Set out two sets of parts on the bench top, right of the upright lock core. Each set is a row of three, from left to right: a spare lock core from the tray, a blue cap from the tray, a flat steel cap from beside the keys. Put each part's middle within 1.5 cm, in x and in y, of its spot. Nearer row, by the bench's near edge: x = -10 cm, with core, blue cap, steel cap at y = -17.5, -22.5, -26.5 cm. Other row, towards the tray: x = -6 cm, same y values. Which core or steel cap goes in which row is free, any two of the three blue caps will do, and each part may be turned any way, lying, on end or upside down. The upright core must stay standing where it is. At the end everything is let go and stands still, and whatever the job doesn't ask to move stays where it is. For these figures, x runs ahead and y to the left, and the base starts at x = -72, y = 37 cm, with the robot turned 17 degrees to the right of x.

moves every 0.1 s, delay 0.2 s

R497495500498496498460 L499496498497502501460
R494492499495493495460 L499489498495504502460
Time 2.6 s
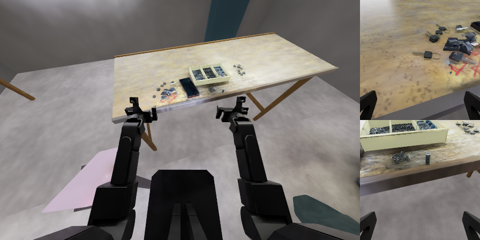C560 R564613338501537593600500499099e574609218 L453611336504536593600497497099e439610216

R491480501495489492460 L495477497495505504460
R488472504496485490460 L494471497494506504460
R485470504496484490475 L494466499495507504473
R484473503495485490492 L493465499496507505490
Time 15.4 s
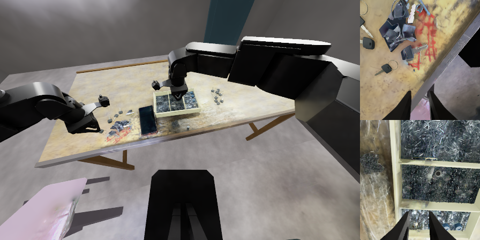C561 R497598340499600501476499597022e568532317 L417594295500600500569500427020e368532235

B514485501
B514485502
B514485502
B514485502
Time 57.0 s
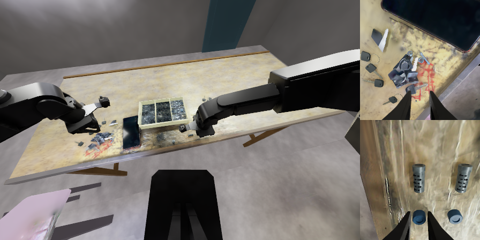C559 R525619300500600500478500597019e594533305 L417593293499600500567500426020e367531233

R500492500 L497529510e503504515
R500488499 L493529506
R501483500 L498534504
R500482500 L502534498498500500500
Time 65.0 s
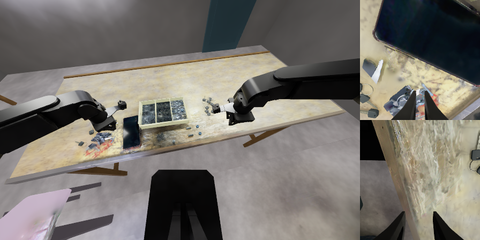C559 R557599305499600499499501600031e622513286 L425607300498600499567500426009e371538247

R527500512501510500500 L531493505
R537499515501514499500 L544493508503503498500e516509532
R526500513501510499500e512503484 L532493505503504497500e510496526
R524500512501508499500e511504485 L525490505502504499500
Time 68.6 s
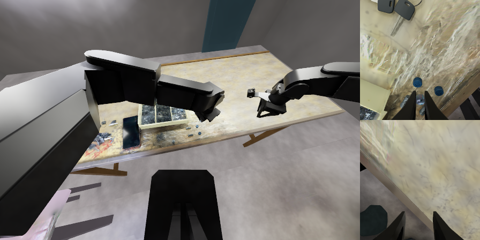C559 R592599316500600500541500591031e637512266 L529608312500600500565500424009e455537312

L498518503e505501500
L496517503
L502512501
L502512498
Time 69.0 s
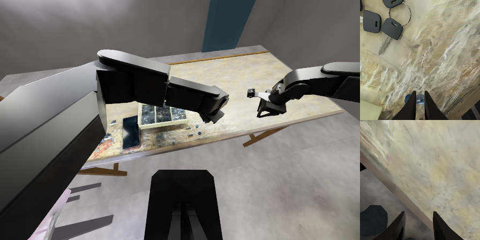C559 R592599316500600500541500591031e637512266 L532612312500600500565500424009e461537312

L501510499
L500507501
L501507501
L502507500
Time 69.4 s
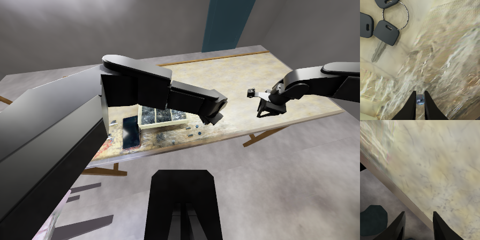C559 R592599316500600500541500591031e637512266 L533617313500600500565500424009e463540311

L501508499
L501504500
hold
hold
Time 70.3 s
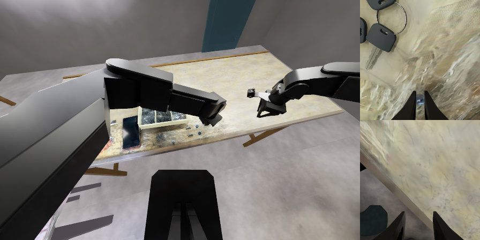C559 R592599316500600500541500591031e637512266 L533619313500600500565500424013e463541311

hold
hold
hold
hold
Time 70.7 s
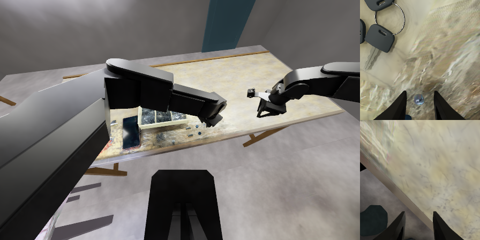C559 R592599316500600500541500591031e637512266 L533619313500600500565500424031e464541311

L499496500
L499492500
L500480500
L500471500
L486461501501498498500
L471459498501495498500
L459475495500491499500
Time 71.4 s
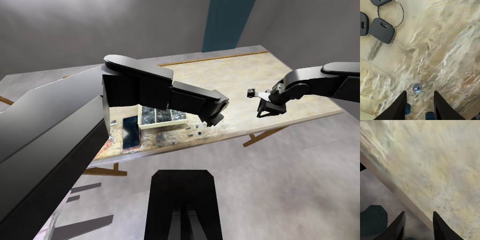C559 R592599316500600500541500591031e637512266 L533614312499600500565501424031e462539311

L460488494500488499500e463490500
L470494490499491499500e472495499
L468493492500491500500
L464494494500487499500
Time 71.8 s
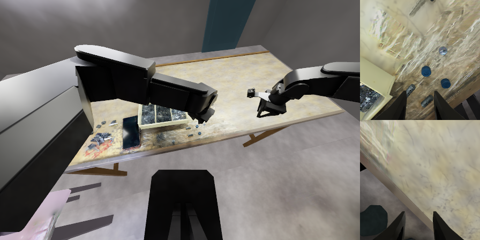C559 R592599316500600500541500591031e637512266 L519607310500600500577500436031e450534312

L466496494500489499500
L468498490499489499500
L467499488498488499500
L469499489498489498500
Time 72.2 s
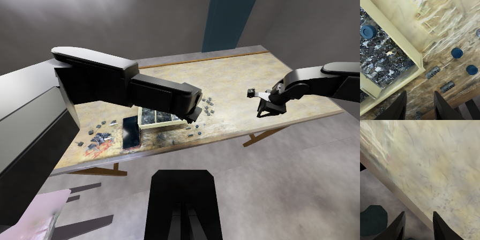C559 R592599316500600500541500591031e637512266 L506605309499600502587502450031e438535310

L466499491499488499500
L466498488498487499500
L469498489498489499500
L468499490499489499500
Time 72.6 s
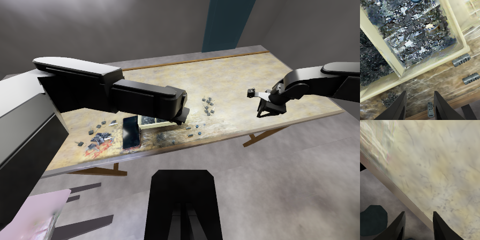C559 R592599316500600500541500591031e637512266 L493605307499600502594502467031e427538306

L466498490499487499500
L468498489498488498500
L467498490499488499500
L466498490499487499500
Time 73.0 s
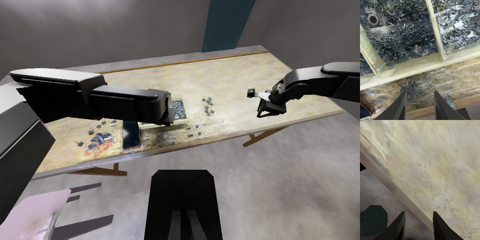C559 R592599316500600500541500591031e637512266 L480606304499600501599501484031e415541300

L469499490499488499500
L467513491499487499500
R502498498e498501504 L480506491498492499500
R501498500e498499504 L489494498500497500500
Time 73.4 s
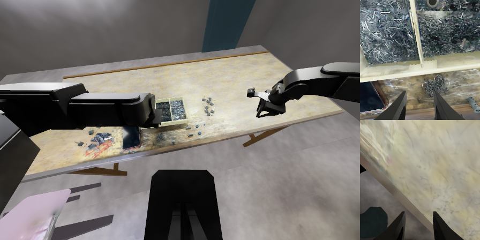C559 R591599316499600501541500591031e637512266 L469607302499600501600501500031e405544293

Re500497501 L499481503
L485490501502494499500
R500496498e498493504 L485488500501494499500e486495484
R498492503e498487504 L488486498501496501500
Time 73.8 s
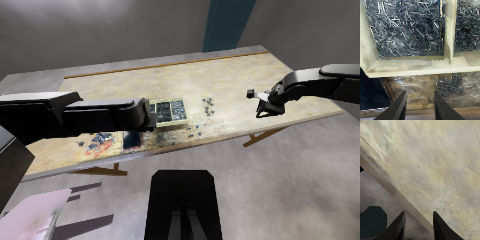C559 R592600316499600501541500591031e637513266 L464610299499600498600501507031e400548287

R501493501 L489489492498495500500
R501493500e498489503 L477487495500490500500e481500472
R501494500e499490502 L464490492500485500500
R500497500 L464497486497485500500
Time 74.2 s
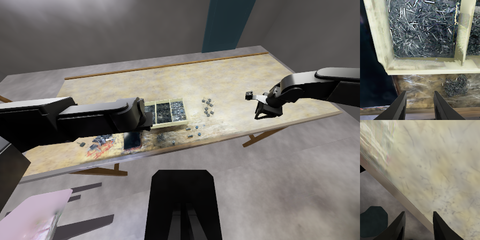C560 R593602315499600500541500591031e638514266 L460609300500600502599500514031e396550281

L464500492499486501500
L464498494499485500500
L465498495500486501500
L464498493499486501500
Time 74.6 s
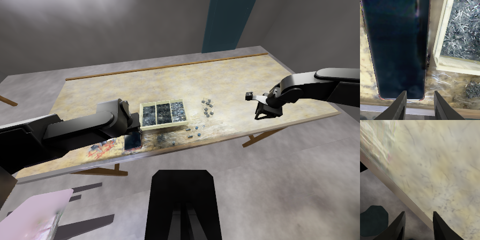C560 R593603315499600500541501591031e638514266 L447609297501600501595499532031e388556267

L463497494500485501500
L463496495500485501500
L464499493499488501500
L463499494500491501500
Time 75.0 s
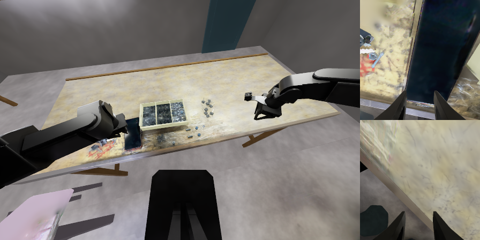C560 R591607314499600499541501591031e636518266 L434614294501600501588499547031e380560255

L462500494500491501500
L475498496499493501500
L488505499e496493494
L493512501e498497495
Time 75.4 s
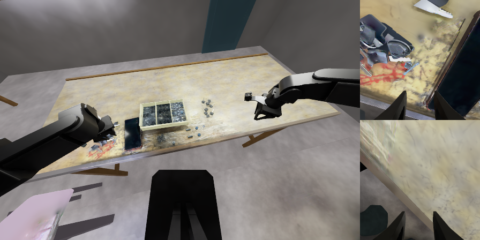C560 R591607314500600500541501591031e635518266 L419615291500600500580500560031e375560242

L491511502
L493511498
L497510497
L500508499
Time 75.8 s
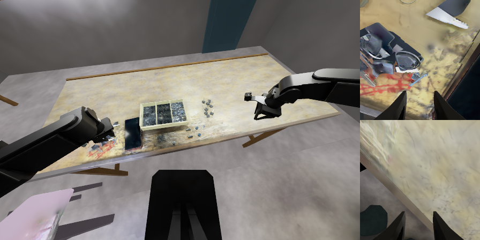C560 R591607314500600500541500591031e635518266 L416619291498600501580501560031e375560240

L500507499
L499506499e499498499
L499506500e499498499
L497503502
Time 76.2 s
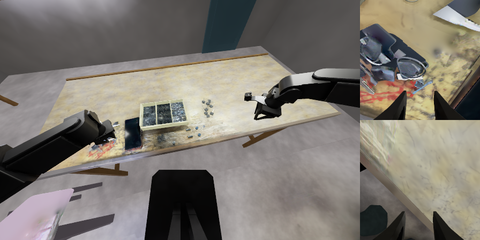C560 R591607314500600500541500591031e635518266 L416623290499600500579501561031e375562238

L497501502
hold
hold
hold
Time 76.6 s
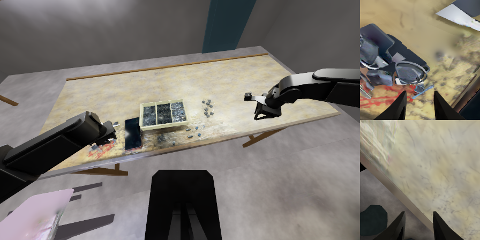C560 R591607314500600500541500591031e635518266 L416625290499600499579501561031e375562238

L499501500500500500488
L499503500500500500488
L499503500500500500495
L500502501
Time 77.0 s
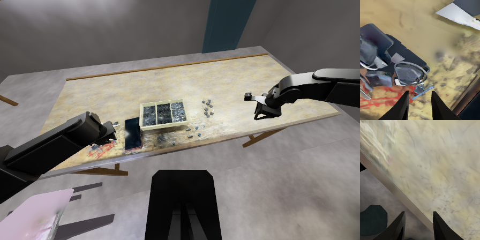C560 R591607314500600500541500591031e635518266 L416625290499600499579501561025e375562238

hold
hold
L499498501
L499498501
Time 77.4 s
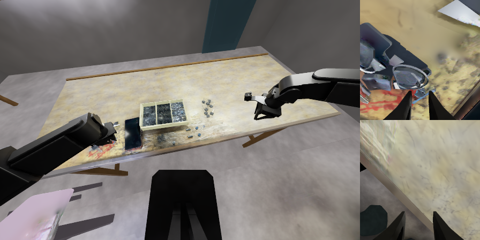C560 R591607314500600500541500591031e635518266 L416627290499600499580501560019e376563237

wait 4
L500500500
hold
L500501500
L500502501
L500502500
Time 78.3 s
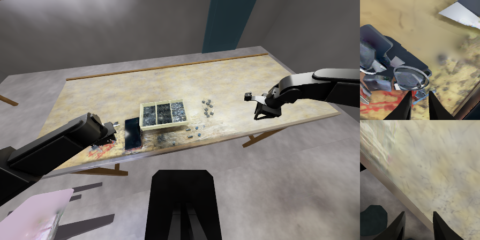C560 R591607314500600500541500591031e635518266 L415627290499600499579501561019e376563237

L500500500
hold
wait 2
L500501501500500500487
L500501501501500500487
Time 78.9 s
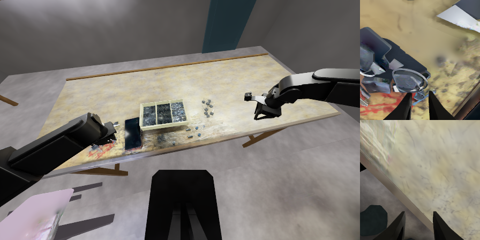C560 R591607314500600500541500591031e635518266 L415627291499600500580501561019e376563237

hold
L500501498
L500501498
L500501498
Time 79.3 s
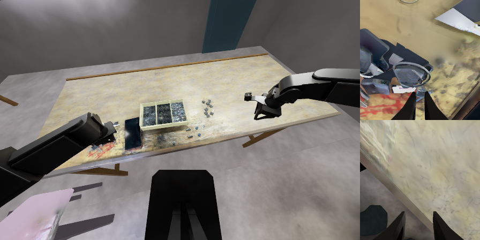C560 R591607314500600500541500591031e635518266 L415627291499600501579500561009e376564237

L500501498
L500501498
hold
hold
L500497499
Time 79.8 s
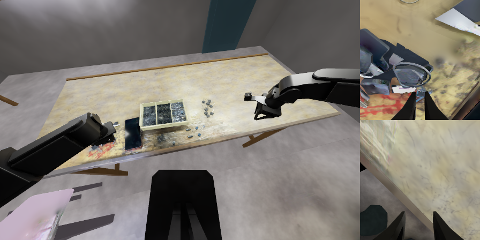C560 R591607314500600500541500591031e635518266 L415627291500600501579500561009e376564236

L500494499
L501486499
L502478498
L502481501
L500484508503502501500
L500489507
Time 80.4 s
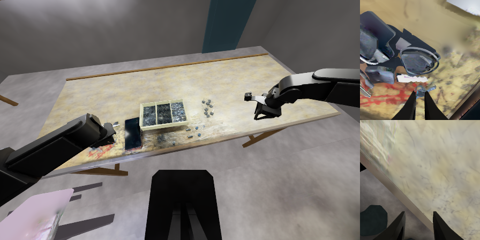C560 R591607314500600500541500591031e635518266 L416626288500600498579501562009e376563237

L499490506502502500500
L499490506503501500500
L498490506
L500492504
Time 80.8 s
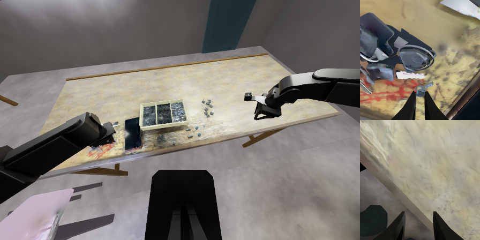C560 R591607314500600500541500591031e635518266 L416625289500600498579501561009e375562237

L499494504
L499496502
L500497501
L500498501
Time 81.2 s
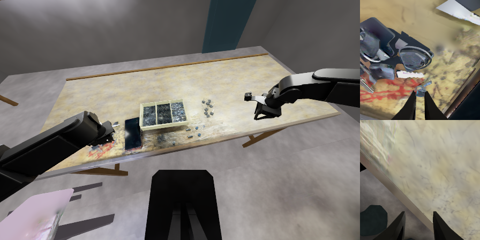C560 R591607314500600500541500591031e635518266 L416623289500600499579501561009e375561237

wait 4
L500490500
L500481500
L515474502501505501500
L531474501500509501500
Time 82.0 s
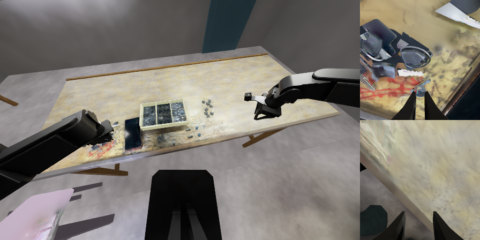C560 R591607314500600500541500591031e635518266 L416620290500600500579500562009e375560239

L542485502500514500500
L543496502500516499500
L542506496497514498500
L540504498498514499500
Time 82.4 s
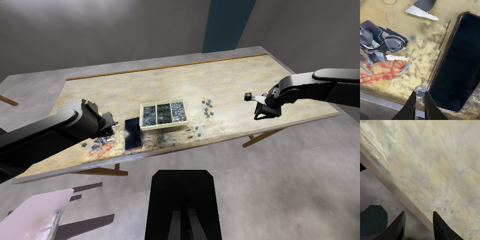C560 R591607314500600500541500591031e635518266 L422611293497600503584501555009e375554248

L539502501499514499500
L537501500499513499500
L539502499499514499500
L540502499499514500500
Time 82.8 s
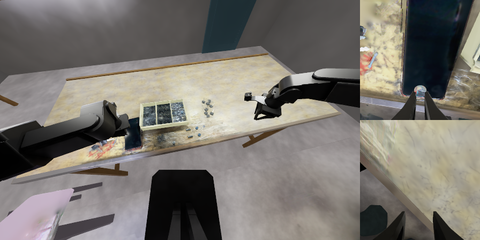C560 R591607314500600500541500591031e635518266 L437612293498600501592501538009e381557259

L538501500499513500500
L538500500500513500500
L538500500500514501500
L537501500499513501500
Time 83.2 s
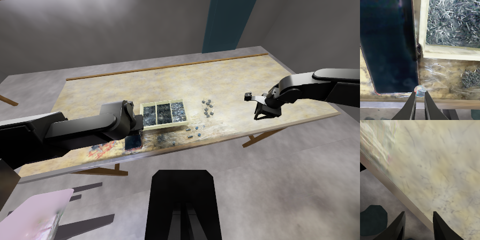C560 R591607314500600500541500591031e635518266 L452612294500600500598500519009e390559273

L537501501499513501500
L537502501499514501500
L534503501499513501500
L534503501499512501500
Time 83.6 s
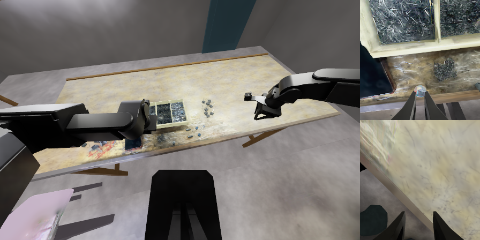C560 R591607314500600500541500591031e635518266 L464612295500600501600500503009e399558283

L535503501499513501500
L534502501499513501500
L534503501499512501500e534489523
L535503502499513501500e536487523
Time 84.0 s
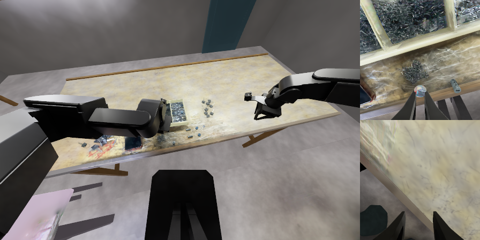C560 R591607314500600500541500591031e635518266 L479612296501600501598500483009e413557294

L534499506502513501500
L534502504501512501500
L534505501499513501500
L533503502499512501500e534487515
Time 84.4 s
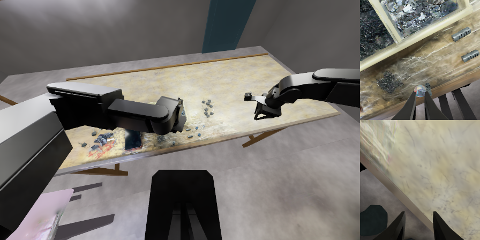C560 R591607314500600500541500591031e635518266 L491611297501600501595499468009e423554301

L533502503500511501500e537482516
L535499508503513502500
L533501503500512502500
L533504501499512502500
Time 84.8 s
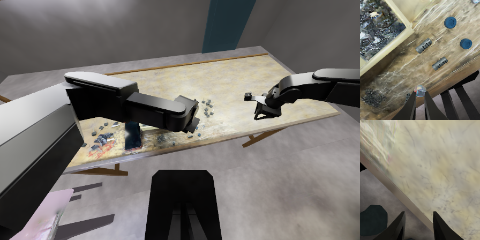C560 R591607314500600500541500591031e635518266 L506612298501600501586499449009e437550306

L533503503500512501500
L531502504500510501500e535482507
L532508502500506502500e537487505
L532511509503504502500
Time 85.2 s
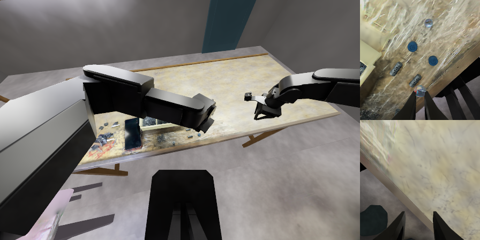C560 R591607314500600500541500591031e635518266 L519612298502600499575498434009e449547309

L533515503
L518512500
L507519496
L502524494e508510496
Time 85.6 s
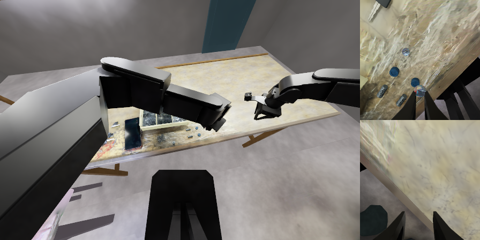C560 R591607314500600500541500591031e635518266 L530613301501600501572500430009e460544310

L501526494e508511496
L502520493498501502500
L504517493
L503516492
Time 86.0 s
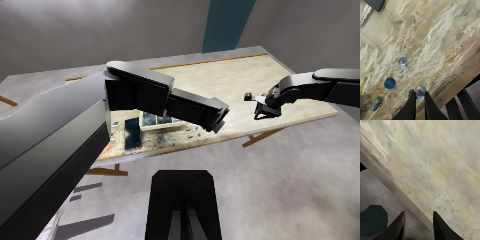C560 R591607314500600500541500591031e635518266 L531620302501600501572500431009e462547309

L503515493
L503514493
L503513494
L503513493
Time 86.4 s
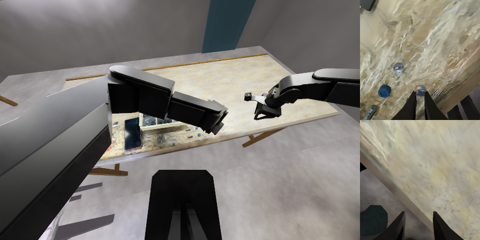C560 R591607314500600500541500591031e635518266 L532623302501600501572500431009e463549309

L503511493
L503508492
L504506493
L504506493
